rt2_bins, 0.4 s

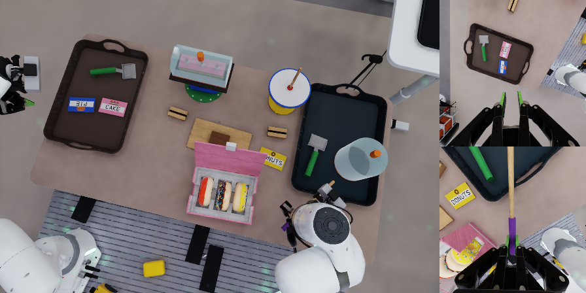R 263 -292 104, 0 0 -100, -59 -81 0, 16. L 411 482 316, 8 3 -100, -92 -38 -8, 32. Camera 232 -73 1048, 21 5 -98, 22 -98 0

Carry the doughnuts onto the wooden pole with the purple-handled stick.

0 131 113 130 133 126 185 255 128 128 128 128 128 128 160
